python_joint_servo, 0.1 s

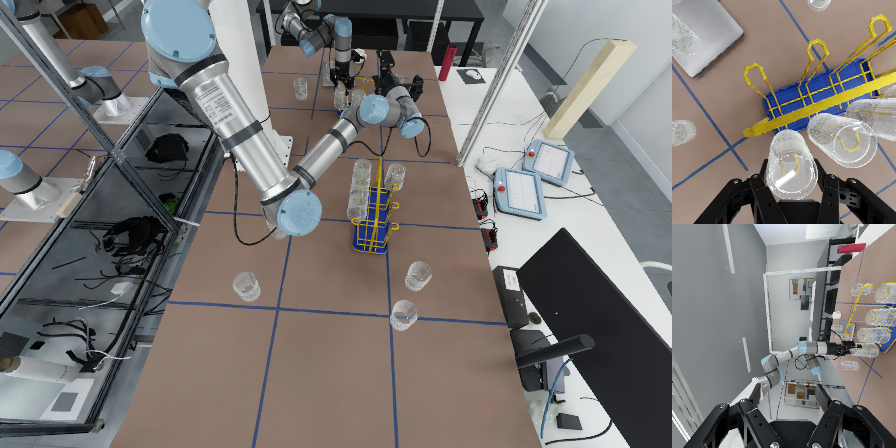R joints 59 -55 102 -139 229 -25, 503 -93 511, -31 94 13, -4 13 -99, 88. L joints -39 -101 -123 -86 -116 -116, 375 319 164, 0 0 -100, 81 -59 0, 71. Camera 403 -1122 1004, -2 57 -82, 100 5 1
right.servo_j([1.026, -0.966, 1.772, -2.427, 4.005, -0.437])
right.gripper.move(0.088)
left.servo_j([-0.678, -1.757, -2.145, -1.502, -2.024, -2.022])
left.gripper.move(0.071)

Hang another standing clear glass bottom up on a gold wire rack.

left.servo_j([-0.687, -1.757, -2.166, -1.477, -2.030, -2.014])
left.gripper.move(0.086)
